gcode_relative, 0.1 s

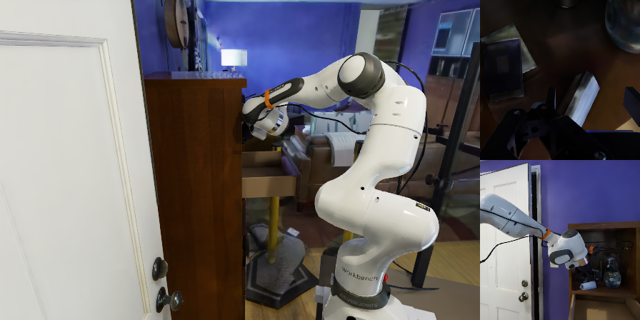R 489 517 -320, 7 64 -76, 98 -18 -7, 70. Camera -618 113 102, 88 29 -37, 31 -95 0

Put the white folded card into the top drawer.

G91 G1 X-1.2 Y2.0 Z-7.6 A0.0 B0.0 C0.0 S70.0
